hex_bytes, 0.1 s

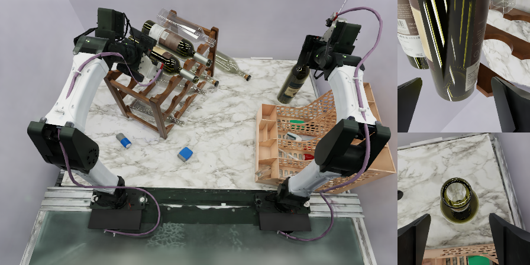R 429 573 610, 18 52 84, 98 1 -21, 75. L -198 538 597, 36 69 63, -41 72 -56, 87. Camera 843, 2 88 47, 100 -2 0

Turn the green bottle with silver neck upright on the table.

7D37B971B816810848285800800800800800800000
